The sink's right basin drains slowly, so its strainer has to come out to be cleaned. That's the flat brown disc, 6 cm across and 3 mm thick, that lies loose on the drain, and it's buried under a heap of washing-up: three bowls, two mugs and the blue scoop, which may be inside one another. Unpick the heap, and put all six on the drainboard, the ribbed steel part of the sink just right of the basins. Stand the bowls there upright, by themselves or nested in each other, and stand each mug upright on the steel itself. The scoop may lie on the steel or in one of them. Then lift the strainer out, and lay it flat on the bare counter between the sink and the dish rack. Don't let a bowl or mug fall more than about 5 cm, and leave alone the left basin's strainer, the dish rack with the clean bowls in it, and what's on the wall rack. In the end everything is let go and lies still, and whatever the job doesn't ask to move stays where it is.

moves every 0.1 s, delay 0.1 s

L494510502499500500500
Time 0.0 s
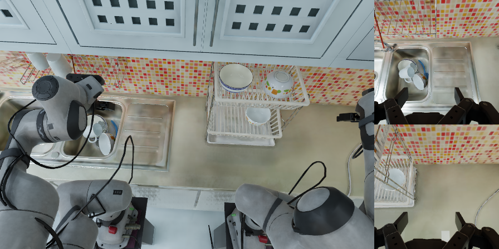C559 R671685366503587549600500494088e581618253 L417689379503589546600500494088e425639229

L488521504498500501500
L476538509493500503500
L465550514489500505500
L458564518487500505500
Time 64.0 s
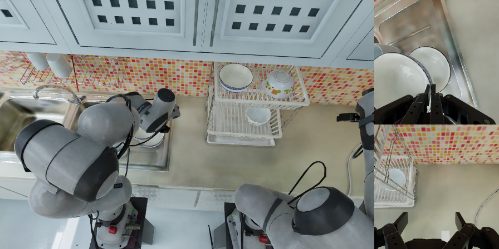C559 R671685366503587549600500494088e581618253 L471751385478597510592524469006e440614296

L514533512498489502494
L501521509499492503494
L492509507500495505494
L487500506501497506494
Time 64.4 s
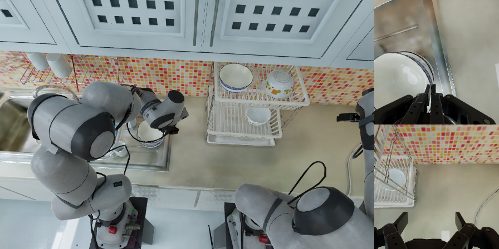C559 R671685366503587549600500494088e581618253 L478761387481598504595519475006e435616315

L484494505503498507494
L483493504503498507494
L482493503503498508494
L484493503503499507494
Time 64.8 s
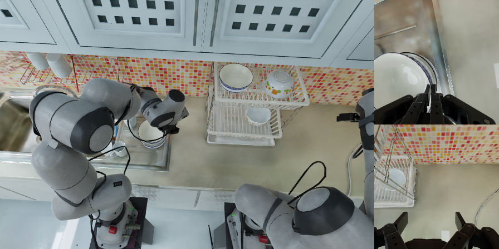C559 R671685366503587549600500494088e581618253 L477761388480598503595521476006e434617317

L489494502503500505494
L493495501502500503494
L496496500
L497498499
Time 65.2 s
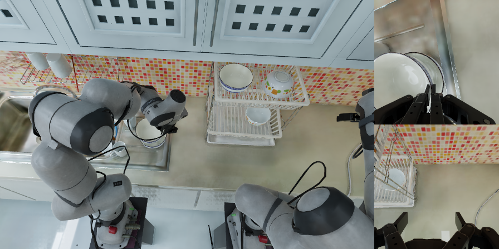C559 R671685366503587549600500494088e581618253 L475760389475597505594525477006e434617317

L498499499
L499501498
L499502497
L500502497
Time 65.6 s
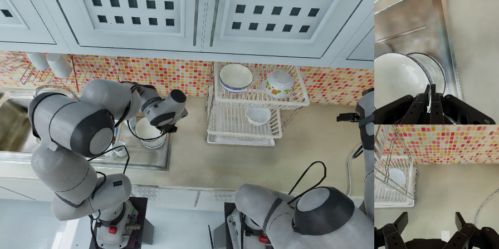C559 R671685366503587549600500494088e581618253 L474759389474596506594527478006e434617316

L500502498
hold
hold
hold
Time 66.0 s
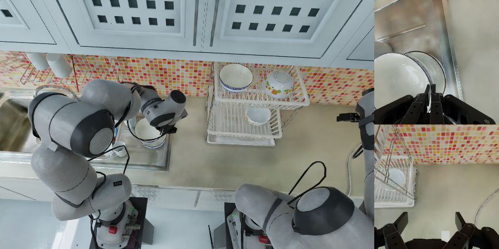C559 R671685366503587549600500494088e581618253 L474760388474596506594527477006e434617316

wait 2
L506504501500500498494
L509507500500500497494
L511510500500500496494
L513512499500500496494
L512512499500500496494
L510514499499500497494
